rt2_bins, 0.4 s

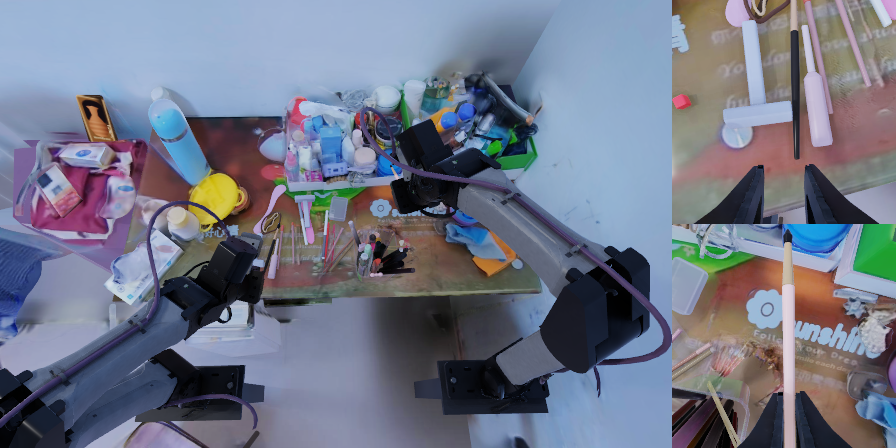R 355 -147 165, 38 8 -92, 29 -96 4, 6. L 222 193 70, 49 -13 -86, -25 -97 1, 20. Camera -23 13 854, 42 -1 -91, -2 -100 0

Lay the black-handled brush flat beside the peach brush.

0 110 98 114 128 126 142 255 127 128 114 129 128 127 198
